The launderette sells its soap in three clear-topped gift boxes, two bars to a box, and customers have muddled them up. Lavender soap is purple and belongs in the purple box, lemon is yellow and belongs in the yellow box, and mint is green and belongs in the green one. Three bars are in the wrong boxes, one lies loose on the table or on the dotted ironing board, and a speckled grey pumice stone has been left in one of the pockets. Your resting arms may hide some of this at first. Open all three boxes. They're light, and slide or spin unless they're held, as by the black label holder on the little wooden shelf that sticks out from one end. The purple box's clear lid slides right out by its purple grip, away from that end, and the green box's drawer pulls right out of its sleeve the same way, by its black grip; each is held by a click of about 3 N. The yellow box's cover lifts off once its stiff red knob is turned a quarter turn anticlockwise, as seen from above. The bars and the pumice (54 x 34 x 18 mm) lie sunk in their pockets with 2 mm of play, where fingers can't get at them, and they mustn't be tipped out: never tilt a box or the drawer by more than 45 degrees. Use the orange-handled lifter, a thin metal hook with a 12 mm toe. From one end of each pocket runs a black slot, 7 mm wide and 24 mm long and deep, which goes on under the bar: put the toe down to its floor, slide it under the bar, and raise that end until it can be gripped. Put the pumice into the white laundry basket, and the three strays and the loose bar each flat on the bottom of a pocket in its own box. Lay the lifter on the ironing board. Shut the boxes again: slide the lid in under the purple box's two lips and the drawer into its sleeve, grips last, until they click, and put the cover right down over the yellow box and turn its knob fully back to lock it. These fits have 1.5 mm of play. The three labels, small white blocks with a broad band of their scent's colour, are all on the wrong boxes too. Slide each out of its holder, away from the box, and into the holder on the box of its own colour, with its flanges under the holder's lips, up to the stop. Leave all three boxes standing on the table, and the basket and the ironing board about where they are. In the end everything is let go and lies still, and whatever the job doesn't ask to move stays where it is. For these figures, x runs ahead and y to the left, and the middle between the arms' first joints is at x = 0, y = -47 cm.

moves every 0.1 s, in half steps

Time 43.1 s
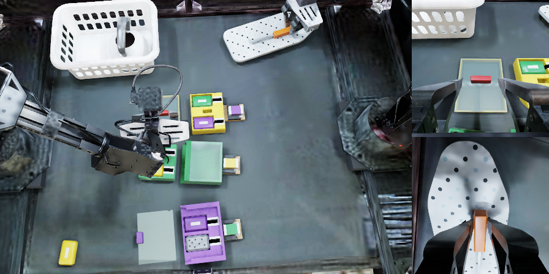C570 R561700406500600500463500593017 L470691337496565576400501494050

R500500500500500500484
R498500500500500500484
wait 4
R493470491502496502490 L503470486502504498500
R485442483506492504490 L506442472504506498500
R470436464517474513490 L510442467522522498500
R456448445527456522490 L512458467536538495500
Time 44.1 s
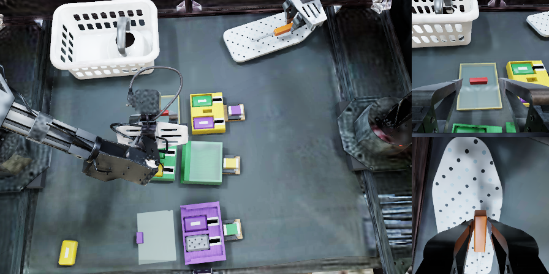C570 R559692402495600505455493589017 L472683333503559581400502502050

R449466430530446524490 L510476469546550495500
R447474426530442524490 L508480470546552497500
R447476424533442522490 L508484470546556497500
R447478424533444522490 L508486468544556495500
